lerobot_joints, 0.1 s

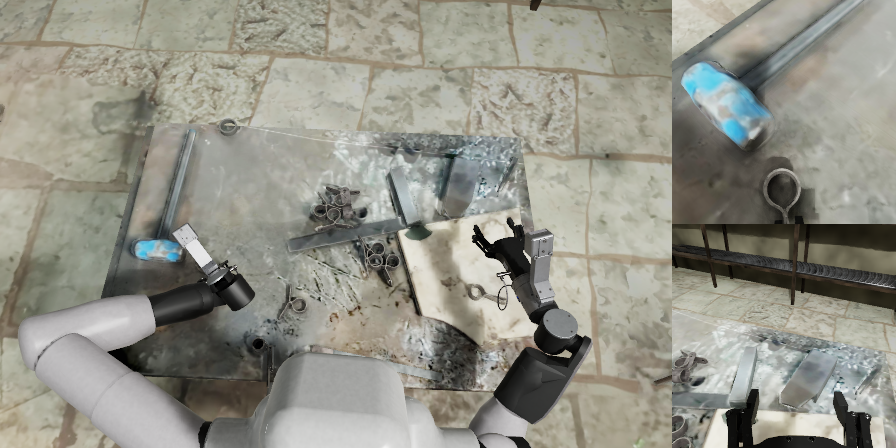R joints -5 11 35 -126 -2 47 51, 459 -323 234, 92 26 -29, 27 -96 1, 70. L joints -83 61 118 -116 -134 -27 71, 391 339 24, 39 38 -84, 69 -72 0, 11. Camera 46 22 1132, 41 0 -91, 5 -100 2
{"right_j1.pos": -5.3, "right_j2.pos": 10.8, "right_j3.pos": 34.6, "right_j4.pos": -126.3, "right_j5.pos": -1.7, "right_j6.pos": 47.4, "right_j7.pos": 51.0, "right_grip.pos": 100, "left_j1.pos": -82.8, "left_j2.pos": 61.0, "left_j3.pos": 118.1, "left_j4.pos": -115.9, "left_j5.pos": -134.3, "left_j6.pos": -26.7, "left_j7.pos": 71.4, "left_grip.pos": 16}

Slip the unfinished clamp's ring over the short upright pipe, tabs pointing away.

{"right_j1.pos": -5.3, "right_j2.pos": 10.8, "right_j3.pos": 34.6, "right_j4.pos": -126.3, "right_j5.pos": -1.7, "right_j6.pos": 47.4, "right_j7.pos": 51.0, "right_grip.pos": 100, "left_j1.pos": -84.9, "left_j2.pos": 64.7, "left_j3.pos": 118.5, "left_j4.pos": -118.1, "left_j5.pos": -133.4, "left_j6.pos": -19.4, "left_j7.pos": 68.1, "left_grip.pos": 0}
